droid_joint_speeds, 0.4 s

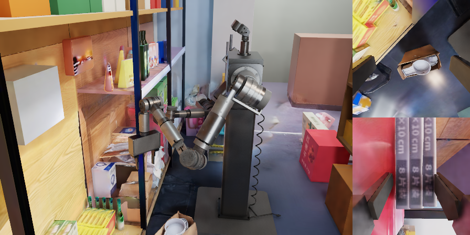R joints 131 -101 -125 -57 -75 91 -8, 586 -335 468, 56 -83 -1, 1 0 100, 42. L joints -119 -70 121 -112 -37 122 1, 461 406 430, 2 -2 -100, -70 -71 0, 80. Camera 132 1705 1155, 13 -93 -34, -99 -14 0

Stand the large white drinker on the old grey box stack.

[-0.03, -0.07, -0.05, -0.01, -0.04, 0.07, 0.00, 0.29, 0.46, 0.34, -0.37, -0.17, -0.25, -0.45, 0.73, 0.25]
